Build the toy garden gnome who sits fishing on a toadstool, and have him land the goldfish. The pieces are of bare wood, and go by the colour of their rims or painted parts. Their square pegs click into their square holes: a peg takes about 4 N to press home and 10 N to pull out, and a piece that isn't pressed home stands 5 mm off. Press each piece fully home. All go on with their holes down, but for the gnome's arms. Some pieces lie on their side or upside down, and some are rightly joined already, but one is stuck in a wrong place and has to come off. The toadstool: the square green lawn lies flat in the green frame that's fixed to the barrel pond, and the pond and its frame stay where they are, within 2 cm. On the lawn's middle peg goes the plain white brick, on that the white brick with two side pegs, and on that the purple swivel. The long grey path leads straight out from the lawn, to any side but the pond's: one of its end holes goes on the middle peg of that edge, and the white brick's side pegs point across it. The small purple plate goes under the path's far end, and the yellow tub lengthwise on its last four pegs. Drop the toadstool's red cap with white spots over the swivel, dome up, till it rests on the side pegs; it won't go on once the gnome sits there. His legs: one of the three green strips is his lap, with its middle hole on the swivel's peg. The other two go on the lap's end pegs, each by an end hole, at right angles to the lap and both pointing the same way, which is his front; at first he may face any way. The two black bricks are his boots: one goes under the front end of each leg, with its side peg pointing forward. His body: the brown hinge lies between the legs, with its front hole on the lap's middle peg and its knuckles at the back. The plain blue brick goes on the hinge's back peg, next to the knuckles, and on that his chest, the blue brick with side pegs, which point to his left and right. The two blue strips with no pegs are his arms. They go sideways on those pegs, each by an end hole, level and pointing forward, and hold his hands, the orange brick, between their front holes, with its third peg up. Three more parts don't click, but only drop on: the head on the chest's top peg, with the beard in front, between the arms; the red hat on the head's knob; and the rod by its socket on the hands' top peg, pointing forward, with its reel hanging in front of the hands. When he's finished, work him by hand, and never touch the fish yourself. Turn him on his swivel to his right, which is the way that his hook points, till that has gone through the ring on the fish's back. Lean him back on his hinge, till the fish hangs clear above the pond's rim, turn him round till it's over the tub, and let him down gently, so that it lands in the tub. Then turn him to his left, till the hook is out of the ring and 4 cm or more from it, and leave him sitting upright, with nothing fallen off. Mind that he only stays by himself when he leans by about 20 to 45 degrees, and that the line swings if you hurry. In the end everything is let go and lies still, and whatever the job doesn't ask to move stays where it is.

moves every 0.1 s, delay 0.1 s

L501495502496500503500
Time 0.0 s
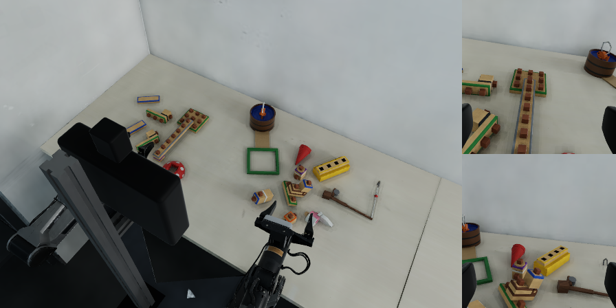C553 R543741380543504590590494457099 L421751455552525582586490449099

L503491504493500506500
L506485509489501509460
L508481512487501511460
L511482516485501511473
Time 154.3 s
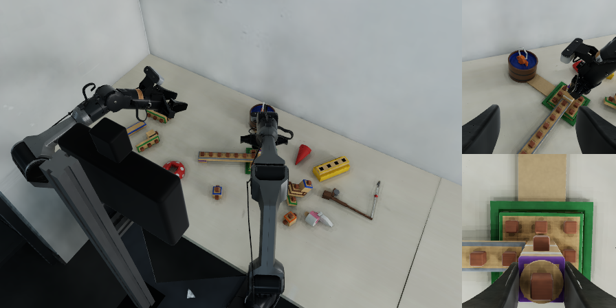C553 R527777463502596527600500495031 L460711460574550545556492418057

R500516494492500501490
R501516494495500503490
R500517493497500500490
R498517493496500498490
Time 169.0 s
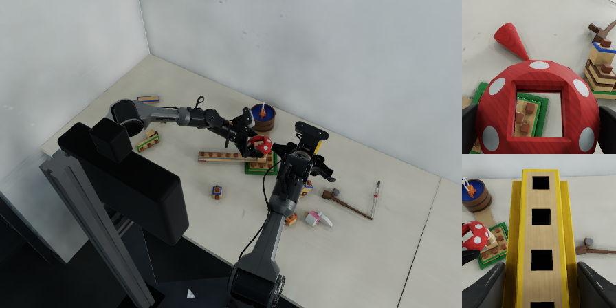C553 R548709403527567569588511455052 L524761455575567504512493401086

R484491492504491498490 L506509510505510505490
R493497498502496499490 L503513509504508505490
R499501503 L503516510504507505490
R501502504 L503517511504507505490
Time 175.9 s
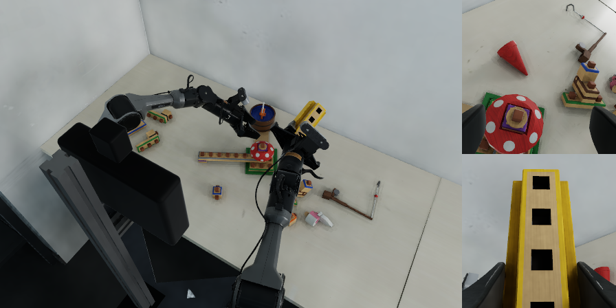C553 R545699419529525593572558462052 L520747462579561493511475404079

R491490511513499508490 L500458491489497493500
R489489510514497508490 L499455490488497493500
R487489509514496508490 L497452488487498492500
R488490508513496507490 L497456489488498493500
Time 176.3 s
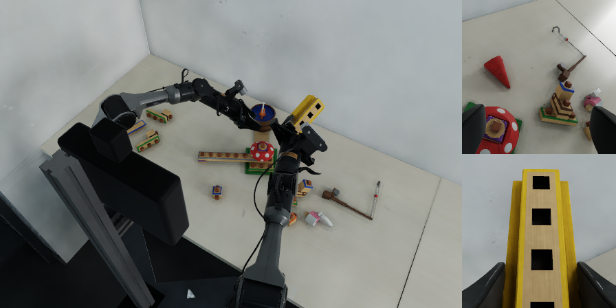C553 R543697422526513596565571472052 L520736460583555490514462408079

R486490508513496508490 L496454487487499492500
R484490507514495509490 L495452486487499492500
R485490506513495509490 L495456486488499493500
R485490505513495509490 L494453485488500493500
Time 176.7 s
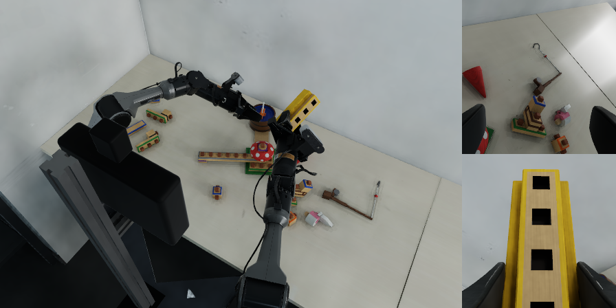C553 R539694424521502598558580486052 L520724458587547486514449415079

R484490504513494509490 L493451483487500493500
R484491504511494508490 L492455484488501494500
R483491502511492509490 L491454483488501494500
R481490501512491509490 L490453481488501493500
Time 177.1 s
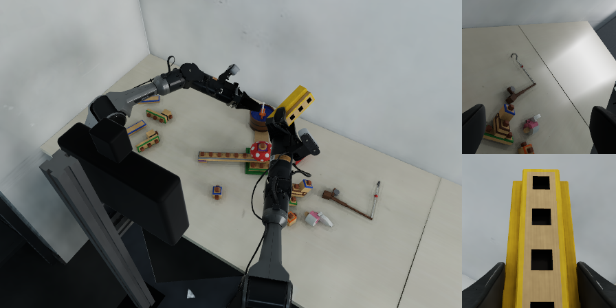C553 R535692425516491598550587500052 L519711454590539482512437423079

R481491501511491509490 L490458482489502494500
R480492500511491508490 L489456480489502494500
R479492498511490509490 L488454479488503494500
R481492498510491508490 L488458480489503495500
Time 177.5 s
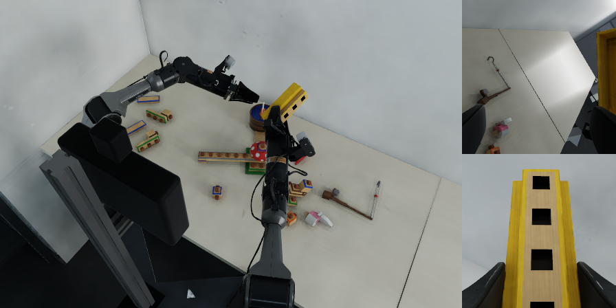C553 R530690425510481598539591514052 L517700450592532478509427432079

R480492497510489508490 L487457477489504495500
R479493496510489508490 L486457476489504495500
R480494495509489508490 L487460476490504495500
R480494495508489507490 L489464477491504496500
